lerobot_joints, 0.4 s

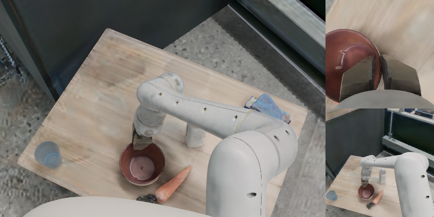R joints 10 53 43 78 -14 62 -58, 535 128 56, -24 26 -94, 95 27 -16, 7. Camera 105 -13 1272, 42 6 -90, 13 -99 0
{"j1.pos": 10.0, "j2.pos": 53.4, "j3.pos": 42.6, "j4.pos": 77.8, "j5.pos": -13.8, "j6.pos": 62.0, "j7.pos": -57.8, "grip.pos": 5}

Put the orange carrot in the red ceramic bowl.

{"j1.pos": 10.1, "j2.pos": 53.6, "j3.pos": 42.5, "j4.pos": 77.8, "j5.pos": -13.9, "j6.pos": 62.0, "j7.pos": -58.2, "grip.pos": 39}
